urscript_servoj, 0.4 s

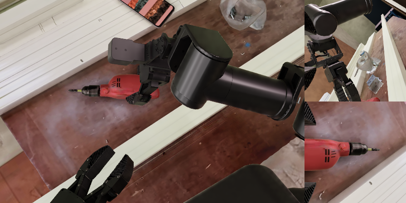R joints -17 -23 36 -116 20 79 53, 415 -84 85, 24 38 -89, 81 -58 -3, 87. L joints 13 80 -35 -136 -102 5 19, 256 47 275, 30 -94 -16, 69 33 -64, 52. Camera 157 33 1114, 17 -12 -98, -58 -81 0
servoj([-0.2983, -0.3958, 0.6261, -2.0307, 0.3571, 1.3849, 0.9326]) # right
rq_move(43) # right
servoj([0.2248, 1.3953, -0.6117, -2.3755, -1.7776, 0.0787, 0.3377]) # left
rq_move(130) # left

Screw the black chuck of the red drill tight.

servoj([0.0284, -0.4940, 0.3471, -2.3500, 0.3120, 1.2142, 0.9220]) # right
rq_move(42) # right
rq_move(129) # left
